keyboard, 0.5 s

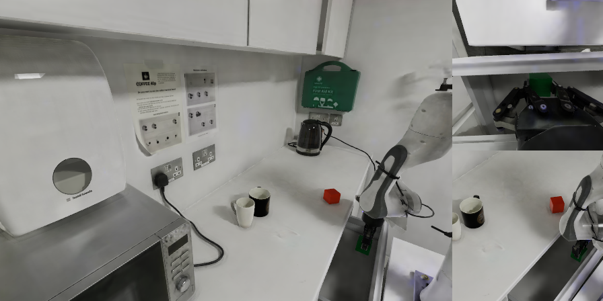R 579 704 724, -2 100 -1, -63 -2 -78, 50. Camera 585, 0 35 93, 100 1 0

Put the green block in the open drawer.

> f28 x40
